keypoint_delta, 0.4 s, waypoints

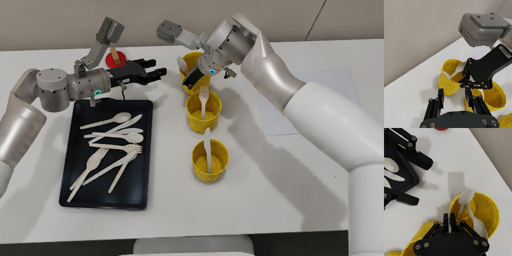R -12 747 444, -35 91 23, 50 -3 86, 4. L -91 686 443, 78 40 49, 62 -32 -72, 42. Camera 852, 0 93 38, 100 0 0

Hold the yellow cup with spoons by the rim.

R500501500501500503497501495 L477488464487538490474538491
